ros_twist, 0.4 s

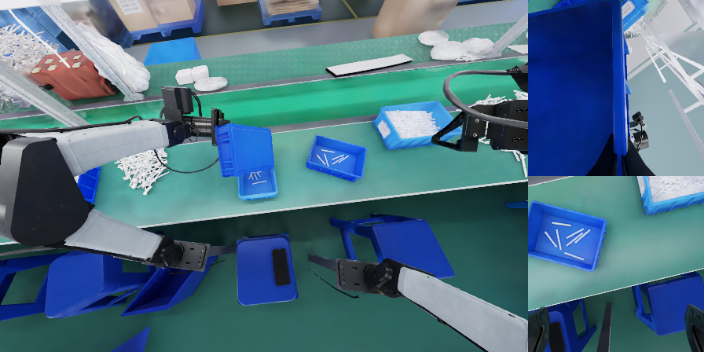R 274 -359 311, 46 -1 -89, -1 -100 1, 98. L 368 106 201, 11 -98 -16, 78 -2 62, 4. Camera 57 -7 562, 41 9 -91, 10 -99 -5

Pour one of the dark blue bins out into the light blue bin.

right_twist: {linear: {x: 0.000, y: 0.000, z: 0.000}, angular: {x: 0.00, y: 0.00, z: 0.00}}
right_gripper: {position: 0.098}
left_twist: {linear: {x: 0.000, y: 0.000, z: 0.001}, angular: {x: 0.00, y: 0.00, z: -0.02}}
left_gripper: {position: 0.000}
